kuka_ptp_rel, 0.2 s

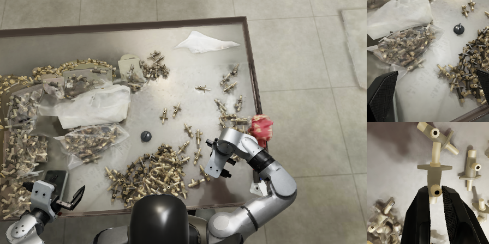R joints -68 -75 62 -7 5 -26 80, 227 -158 57, -12 16 -98, 50 86 8, 12. L joints 37 64 100 -38 -59 85 -64, 161 272 206, 73 -33 -60, -39 -92 3, 82. Camera 61 -49 985, 31 -1 -95, -7 -100 -1

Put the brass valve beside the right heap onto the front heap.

R: PTP_REL {A1 -3.72, A2 4.41, A3 0.40, A4 -13.37, A5 0.41, A6 19.49, A7 0.73}
R: GRIP(0.0)
